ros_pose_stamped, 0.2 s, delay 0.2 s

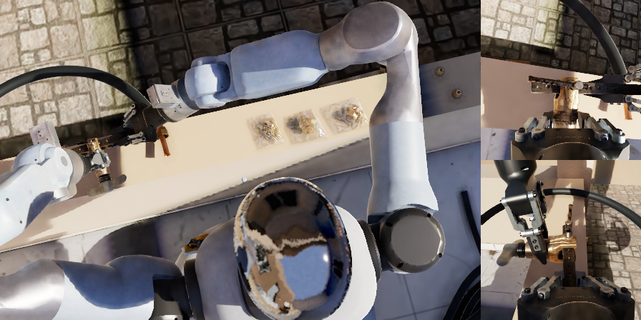R 364 273 77, -9 79 -60, 99 10 -2, 17. L 321 310 80, 19 -18 -96, 11 -97 20, 36. Camera -1 67 1396, 19 -5 -98, -23 -97 0
right_pose: {position: {x: 0.3642, y: 0.2727, z: 0.0774}, orientation: {x: -0.603, y: -0.661, z: -0.294, w: 0.336}}
right_gripper: {position: 0.0169}
left_pose: {position: {x: 0.3205, y: 0.3097, z: 0.0804}, orientation: {x: 0.989, y: 0.065, z: 0.092, w: 0.095}}
left_gripper: {position: 0.0361}

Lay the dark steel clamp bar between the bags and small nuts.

right_pose: {position: {x: 0.3644, y: 0.2729, z: 0.0775}, orientation: {x: -0.603, y: -0.661, z: -0.294, w: 0.336}}
right_gripper: {position: 0.0000}
left_pose: {position: {x: 0.3207, y: 0.2980, z: 0.0793}, orientation: {x: 0.989, y: 0.065, z: 0.092, w: 0.094}}
left_gripper: {position: 0.0000}
